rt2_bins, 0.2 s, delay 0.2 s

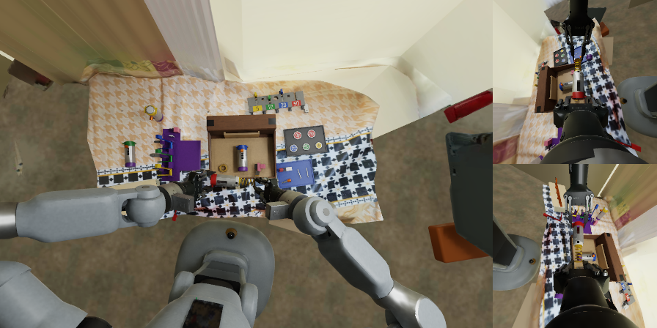R 403 -62 152, 24 52 -82, 94 11 33, 26. L 392 78 146, 35 -43 -83, -93 -10 -34, 46. Camera 364 -40 1082, 10 2 -99, 18 -98 0

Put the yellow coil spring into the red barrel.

0 128 138 128 128 128 128 255 128 128 128 128 128 128 255
